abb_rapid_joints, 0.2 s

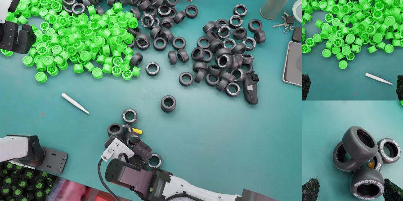R joints 87 85 40 -7 26 9, 97 35 68, 49 52 -71, 86 -45 26, 71. L joints 12 77 98 -84 6 11, 273 354 299, 46 0 -89, 0 -100 0, 94. Camera 9 -75 936, 28 8 -96, 27 -96 0
T_ROB_R: MoveAbsJ [86.8,85.1,40.1,-7.0,26.5,8.6], vmax, fine, tool0;
T_ROB_R: g_MoveTo 70.8;
T_ROB_L: MoveAbsJ [12.1,76.6,98.1,-84.1,5.7,10.6], vmax, fine, tool0;
T_ROB_L: g_MoveTo 94.0;

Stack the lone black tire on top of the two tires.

T_ROB_R: MoveAbsJ [86.4,85.7,39.8,-5.3,27.7,10.1], vmax, fine, tool0;
T_ROB_R: g_MoveTo 70.3;
